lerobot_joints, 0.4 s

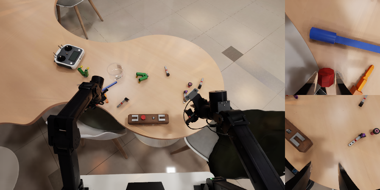R joints 5 77 64 -42 -19 -26, 349 -222 169, 49 37 -79, 60 -80 -1, 42. L joints -10 126 100 -52 -12 -54, 467 269 13, 18 19 -97, 72 -69 0, 29. Camera 48 6 877, 48 -1 -88, -3 -100 -1
{"right_j1.pos": 4.6, "right_j2.pos": 77.0, "right_j3.pos": 64.5, "right_j4.pos": -41.6, "right_j5.pos": -18.9, "right_j6.pos": -25.9, "right_grip.pos": 48, "left_j1.pos": -10.0, "left_j2.pos": 125.9, "left_j3.pos": 99.5, "left_j4.pos": -51.8, "left_j5.pos": -12.3, "left_j6.pos": -53.8, "left_grip.pos": 34}

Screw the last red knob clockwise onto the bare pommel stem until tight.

{"right_j1.pos": 4.6, "right_j2.pos": 77.0, "right_j3.pos": 64.5, "right_j4.pos": -41.6, "right_j5.pos": -18.9, "right_j6.pos": -25.9, "right_grip.pos": 49, "left_j1.pos": -10.1, "left_j2.pos": 123.7, "left_j3.pos": 99.9, "left_j4.pos": -54.5, "left_j5.pos": -12.2, "left_j6.pos": -53.8, "left_grip.pos": 14}
